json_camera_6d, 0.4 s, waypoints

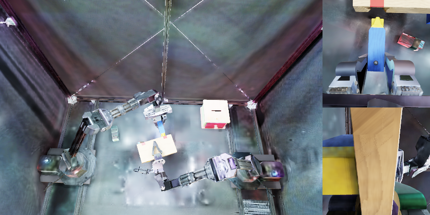R -35 191 1102, -26 -87 42, 3 -44 -90, 15. L -7 102 1175, 12 76 64, -94 29 -17, 22. Camera 1221, 2 -45 -89
{"right": {"position": [-0.035, 0.191, 1.102], "rotation": [-0.965, 0.223, -0.141, 0.029, -0.442, -0.897], "gripper": 0.015}, "left": {"position": [-0.007, 0.102, 1.175], "rotation": [0.315, 0.586, -0.746, -0.942, 0.292, -0.168], "gripper": 0.022}}

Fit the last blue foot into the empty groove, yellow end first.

{"right": {"position": [-0.036, 0.191, 1.102], "rotation": [-0.965, 0.222, -0.141, 0.029, -0.442, -0.896], "gripper": 0.000}, "left": {"position": [-0.002, 0.112, 1.168], "rotation": [0.323, 0.586, -0.743, -0.937, 0.307, -0.166], "gripper": 0.007}}
